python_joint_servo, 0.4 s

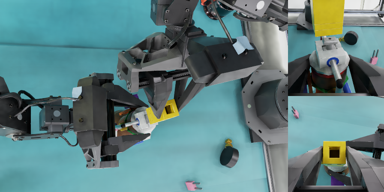R joints -14 27 -34 43 112 -103, -41 -21 265, -68 -15 -72, -21 98 -1, 25. L joints -7 6 44 -8 -47 5, -45 -18 174, -3 -99 -10, -100 3 1, 44. Camera -114 199 696, 19 -38 -90, -9 -92 37
right.servo_j([-0.245, 0.475, -0.592, 0.747, 1.950, -1.791])
right.gripper.move(0.025)
left.servo_j([-0.127, 0.108, 0.774, -0.147, -0.818, 0.080])
left.gripper.move(0.044)

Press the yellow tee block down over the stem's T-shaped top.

right.servo_j([-0.244, 0.486, -0.608, 0.759, 1.951, -1.797])
right.gripper.move(0.000)
left.gripper.move(0.000)
